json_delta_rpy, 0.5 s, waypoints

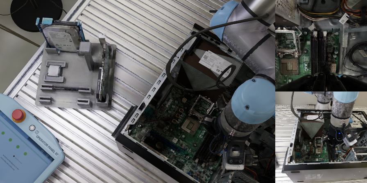R 468 0 55, 5 4 -100, 4 100 5, 3. Camera 710 -107 951, -26 -16 -95, -51 86 0

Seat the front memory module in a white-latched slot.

{"arm": {"position": {"x": -0.5, "y": 0.0, "z": -6.2}, "rotation": {"roll": 0.0, "pitch": 0.1, "yaw": -0.1}, "grip": 0.00}}
